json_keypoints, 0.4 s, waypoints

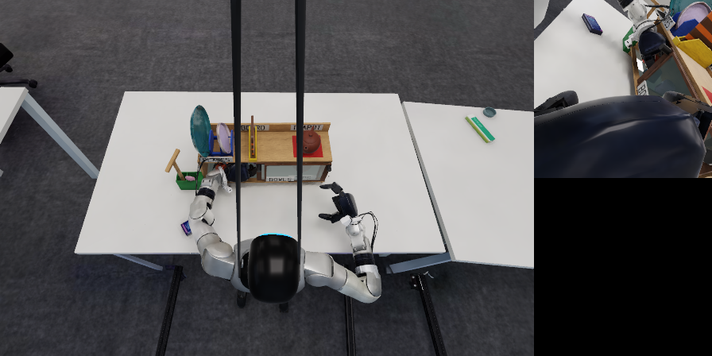R 246 -179 159, 18 94 -30, 81 3 58, 89, tips -24 29 118, -27 133 118, -53 46 56. L 425 120 62, 74 -3 -67, -3 -100 2, 60, tips 13 48 125, 17 124 124, 51 52 62. Camera -139 14 1049, 46 0 -89, 4 -100 2
{"right": {"points": [224.0, -291.9, 194.5, 201.3, -181.1, 127.1, 289.8, -177.8, 190.1], "thumb": [-23.7, 29.3, 117.8], "index": [-27.0, 132.9, 118.5], "middle": [-52.7, 46.4, 55.8]}, "left": {"points": [335.7, 123.5, 142.7, 423.6, 79.4, 63.0, 426.0, 159.8, 61.8], "thumb": [12.7, 48.3, 125.0], "index": [17.0, 124.5, 123.6], "middle": [50.8, 52.1, 61.8]}}

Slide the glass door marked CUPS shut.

{"right": {"points": [224.1, -291.8, 194.4, 199.1, -181.0, 125.6, 291.9, -177.6, 191.7], "thumb": [-23.7, 29.6, 117.9], "index": [-26.9, 132.6, 118.5]}, "left": {"points": [265.6, 130.2, 147.4, 353.2, 82.1, 67.9, 355.8, 169.6, 66.1], "thumb": [12.6, 48.8, 125.1], "index": [16.8, 123.8, 123.6]}}
